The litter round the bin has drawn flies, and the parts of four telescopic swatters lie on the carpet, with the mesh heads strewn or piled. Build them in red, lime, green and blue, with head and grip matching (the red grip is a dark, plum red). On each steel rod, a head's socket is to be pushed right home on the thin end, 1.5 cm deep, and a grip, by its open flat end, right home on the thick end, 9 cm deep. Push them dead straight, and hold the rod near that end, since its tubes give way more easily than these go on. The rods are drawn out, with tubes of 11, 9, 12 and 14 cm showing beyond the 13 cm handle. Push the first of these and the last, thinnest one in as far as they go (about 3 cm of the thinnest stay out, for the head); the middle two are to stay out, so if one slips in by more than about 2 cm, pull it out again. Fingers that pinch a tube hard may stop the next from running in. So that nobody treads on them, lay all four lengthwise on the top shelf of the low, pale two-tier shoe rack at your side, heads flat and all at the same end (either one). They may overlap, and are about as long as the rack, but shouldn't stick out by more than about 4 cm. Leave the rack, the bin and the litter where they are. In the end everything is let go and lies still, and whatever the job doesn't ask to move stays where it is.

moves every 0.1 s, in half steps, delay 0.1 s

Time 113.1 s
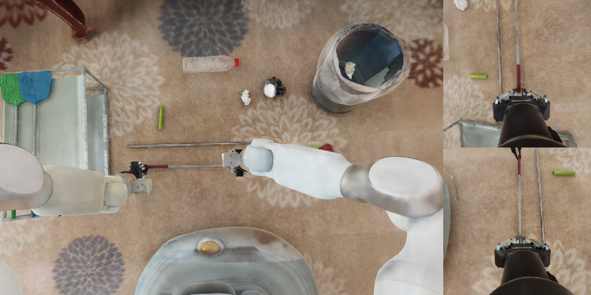C582 R509760268475597498495501600007e583619244 L435759266509595531503531405011e414598248

R464502499 L547500501
R460500499 L551498502e502508499
R457500497 L555498501e499510498
R457500497 L553498501
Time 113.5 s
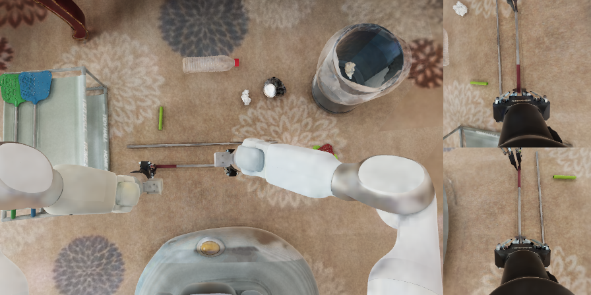C582 R504761268476597498496501600007e580621245 L443759267509595531503531405011e417600249

R457498497 L555500501
R460498499 L558498502
R458498499 L555498501e501514497
R460496499 L549500503e494516496
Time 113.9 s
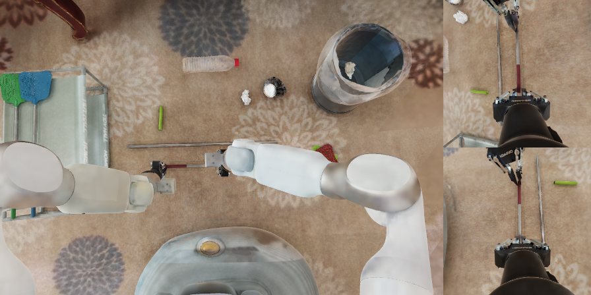C582 R497761268476597498496501600007e575622246 L453759267508595531503531405011e420601250

R468496498 L536500501
R457492497 L544496500
R450490495500498506494 L551496500498502494490
R446488495500498506494e474496511 L557496500499502492490e496512495
